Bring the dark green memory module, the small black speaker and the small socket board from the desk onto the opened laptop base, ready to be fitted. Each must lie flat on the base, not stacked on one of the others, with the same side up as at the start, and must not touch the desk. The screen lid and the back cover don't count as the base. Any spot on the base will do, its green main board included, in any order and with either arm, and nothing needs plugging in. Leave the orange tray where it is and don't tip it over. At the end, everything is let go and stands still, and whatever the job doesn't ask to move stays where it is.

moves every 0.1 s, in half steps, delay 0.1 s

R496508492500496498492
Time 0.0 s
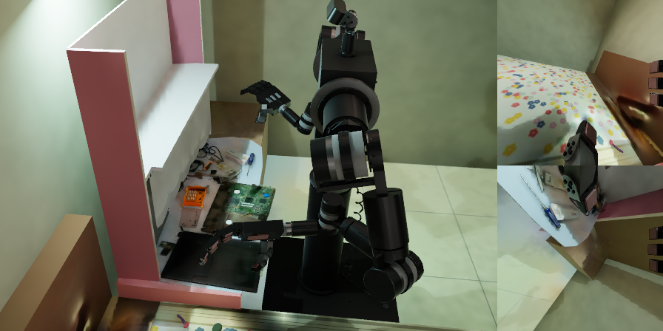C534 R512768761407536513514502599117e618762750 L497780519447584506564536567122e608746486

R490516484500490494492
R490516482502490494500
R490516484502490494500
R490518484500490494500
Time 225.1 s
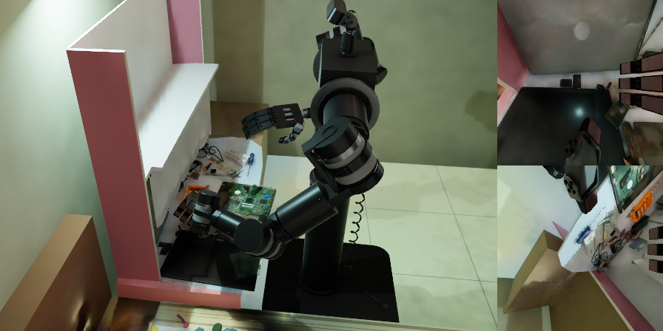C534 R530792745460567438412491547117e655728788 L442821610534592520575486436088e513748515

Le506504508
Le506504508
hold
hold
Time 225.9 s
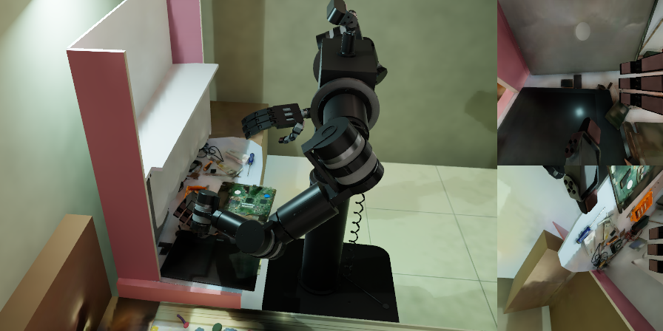C534 R530792745460567438412491547117e655728788 L442821610534592520575486436088e514748515

L502502500
L502504500
L500506500
L500506500
L502504500
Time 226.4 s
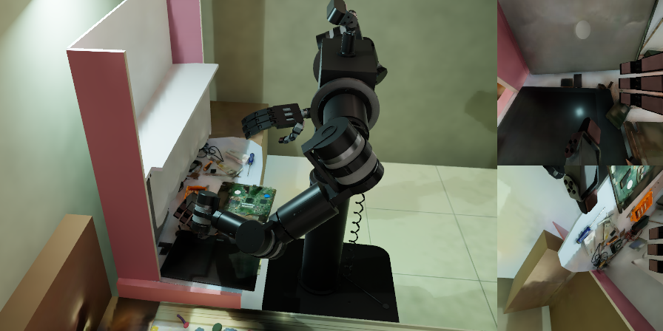C534 R530792745460567438412491547117e655728788 L442822609534592520575486436088e514748516

L502504500
L502504500
L500504502
L500504502
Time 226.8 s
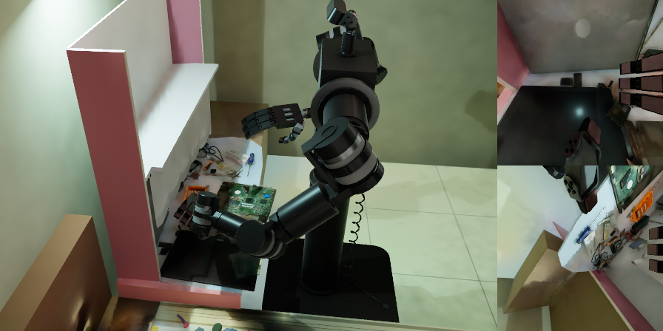C534 R530792745460567438412491547117e655728788 L442823609534592520575486436088e514748516

L500500500
L500500500
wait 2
L500502500
hold
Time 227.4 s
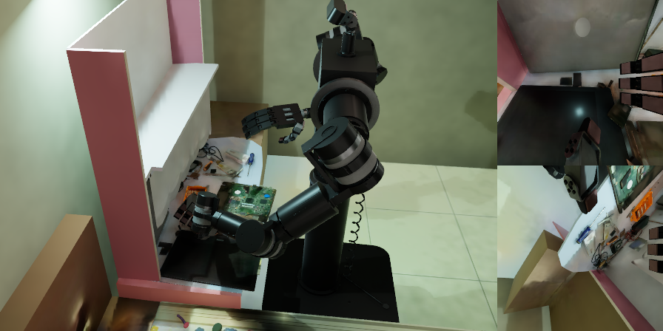C534 R530792745460567438412491547117e655728788 L442823610534592520575486436088e515749516

L508502500500492500500
L516502502500484500500
L516504500500488500500
L514502500500490500500
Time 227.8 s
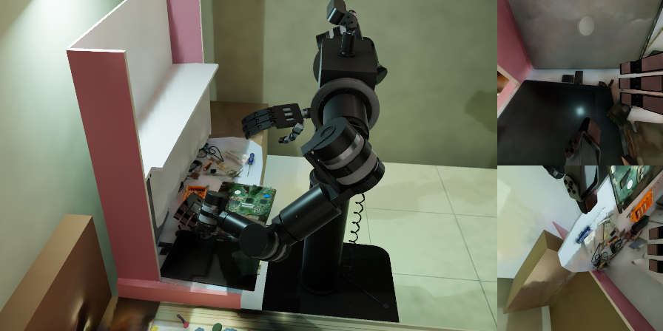C534 R530792745460567438412491547117e655728788 L444823610533592523580486442088e518751515

L514502500500488500500
L514502500500488502500
L512502500500490500500
L510502500498492500500
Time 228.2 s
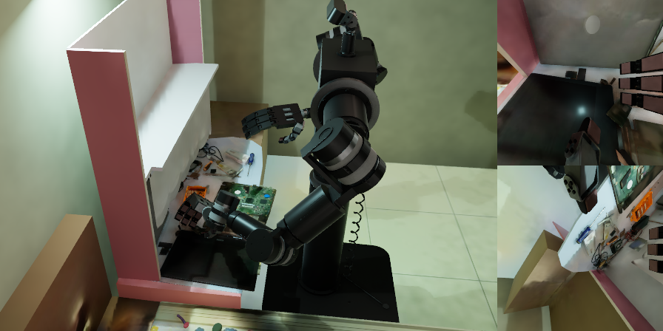C534 R530792745460567438412491547117e655728788 L447823610530592526585486449088e523754514

L510502500498492500500
L510502502500494500500
L508502502500494500500
L508502500500494500500
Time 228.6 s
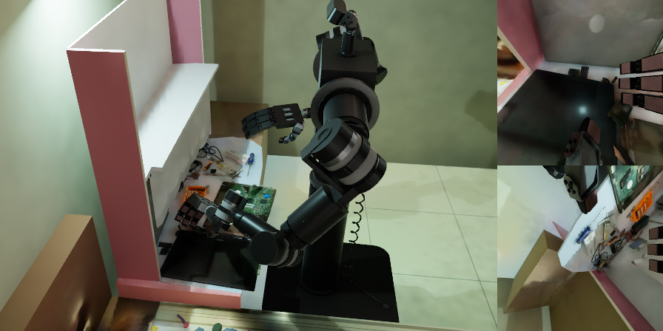C534 R530792745460567438412491547117e655728788 L449823610529592527588486455088e527756515

L508502500500494500500
L506502500
L504500500500498500500
L504500500500496500500
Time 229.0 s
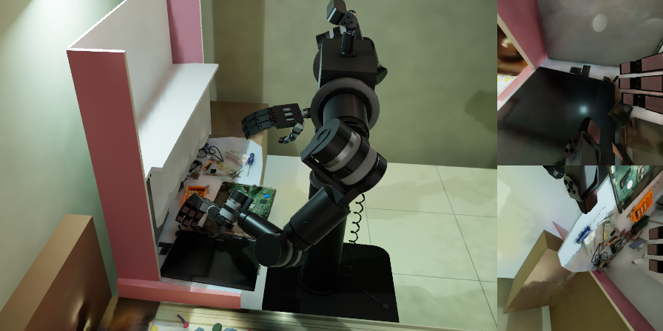C534 R530792745460567438412491547117e655728788 L450824610528592528590486458088e531757516

L506502502500496500500
L506502502500496500500
L506500500500494500500
L506500500
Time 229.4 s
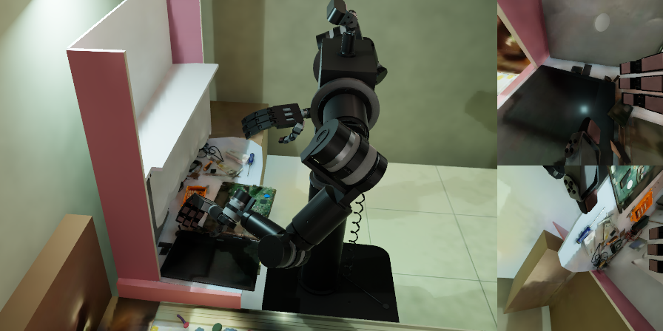C534 R530792745460567438412491547117e655728788 L451824610527592529591486461088e533758517

L506502500500496500500
L506502500
L506502502500496500500
L504500502500494500500
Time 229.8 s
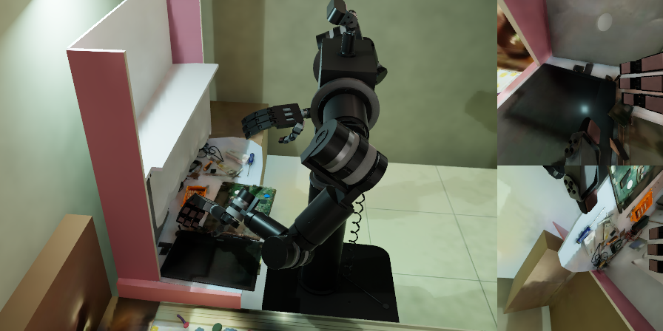C534 R530792745460567438412491547117e655728788 L452824610526592530592486464088e536759518

L504500500
hold
hold
hold
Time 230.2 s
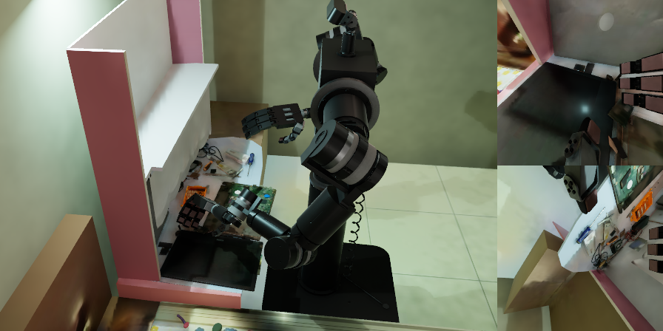C534 R530792745460567438412491547117e655728788 L452824610525592531593486466088e539760520

hold
L504500500
L506500500500496500500
L506502500
L506502500500496500500
L504500498
